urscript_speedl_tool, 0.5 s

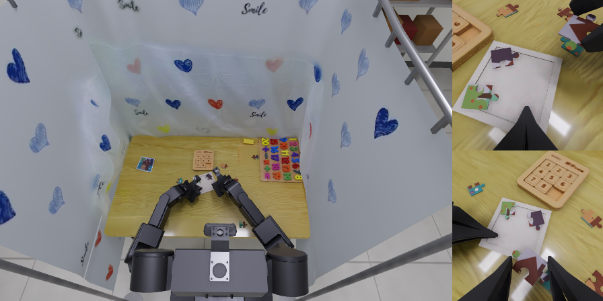R -38 1215 625, -46 70 54, 77 2 64, 39. L -125 1273 620, 58 66 48, 63 0 -77, 0. Camera 1288, 1 83 56, 100 -1 0

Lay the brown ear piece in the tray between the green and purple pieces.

speedl(in_tool([0.063, -0.024, 0.085, 0.47, 0.00, -0.48]), a=5) # right
rq_move(166) # right
speedl(in_tool([0.000, 0.000, 0.000, 0.00, 0.00, 0.00]), a=5) # left
rq_move(255) # left
